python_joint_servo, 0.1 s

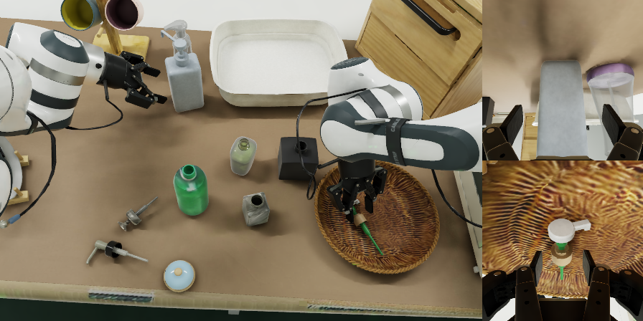R joints 131 -20 -111 -126 -19 98 6, 371 -279 36, -48 -25 -84, 47 -88 -1, 50. L joints -17 21 10 -111 -73 128 -62, 665 196 80, 26 -74 -62, 95 32 2, 87. Camera -3 1 851, 52 -1 -86, 4 -100 4
right.servo_j([2.287, -0.350, -1.933, -2.198, -0.331, 1.711, 0.108])
right.gripper.move(0.050)
left.servo_j([-0.288, 0.369, 0.174, -1.932, -1.273, 2.230, -1.089])
left.gripper.move(0.087)

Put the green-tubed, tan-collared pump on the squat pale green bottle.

right.servo_j([2.258, -0.342, -1.914, -2.244, -0.339, 1.772, 0.120])
left.servo_j([-0.273, 0.282, 0.183, -2.011, -1.229, 2.163, -1.048])
